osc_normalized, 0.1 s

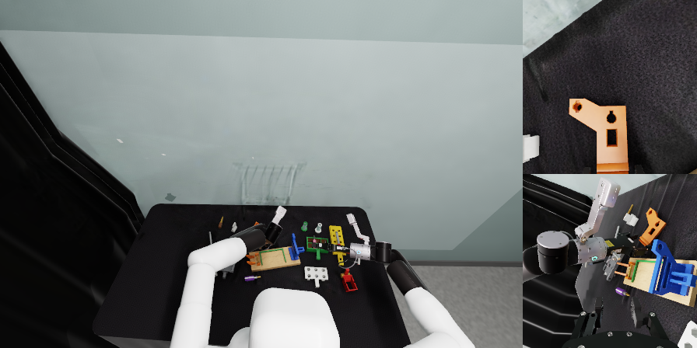R 488 -167 205, 26 92 -30, 36 -38 -85, 33. L 589 82 41, 40 20 -90, -36 -86 -35, 54. Camera -79 65 1197, 70 2 -71, 5 -100 3

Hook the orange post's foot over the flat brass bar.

[0.000, 0.000, 0.000, 0.000, 0.000, 0.000, 0.00, 0.010, 0.000, -0.011, 0.000, 0.000, 0.000, -0.59]
